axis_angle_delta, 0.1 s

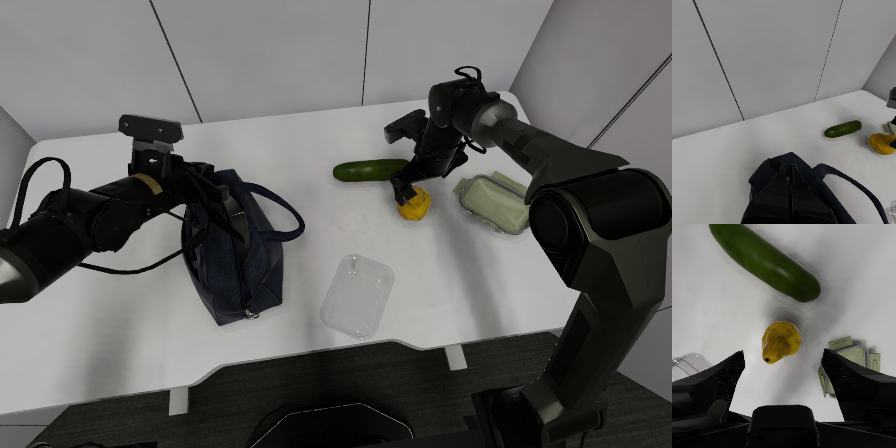R 401 -242 93, 4 1 -100, 48 -88 1, 98. L 395 129 215, 72 -33 -61, -42 -91 -1, 0. Camera 18 -28 688, 47 -6 -88, -13 -99 0

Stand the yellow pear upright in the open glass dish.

right position: 0.0 0.1 -3.6; rotation: -0.16 0.99 0.00 3.2; gripper: 10.0
left position: 0.0 0.0 0.0
